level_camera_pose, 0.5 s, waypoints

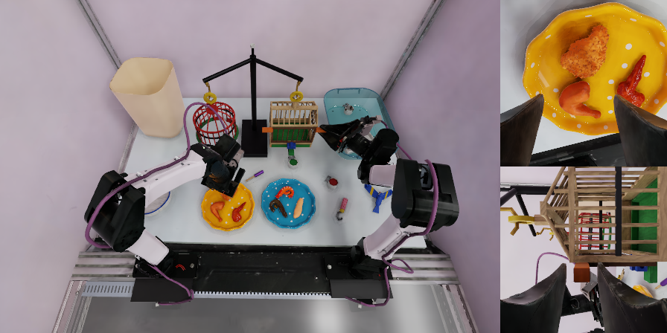R 231 644 526, -65 -1 76, 1 100 2, 29. L -117 771 366, 11 96 24, 90 0 -43, 68. Camera 849, -2 86 51, 100 3 0
R558661381435499576501600502029 L471693342511596524590500457068

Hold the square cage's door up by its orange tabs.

R558661381439498579500600502029 L473701344512597523587500451069
